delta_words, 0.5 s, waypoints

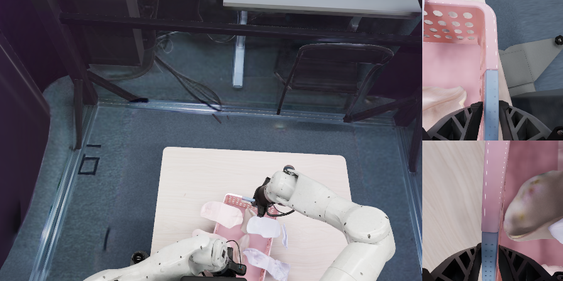R 183 1284 450, -31 94 13, -28 4 -96, 13. L 99 1282 173, 36 91 -19, -28 -9 -96, 14. Camera 1398, 2 88 48, 100 -2 0

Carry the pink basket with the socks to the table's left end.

R up 7 away 3 tipaway 0 close 13 L up 5 away 1 tipaway 0 close 14
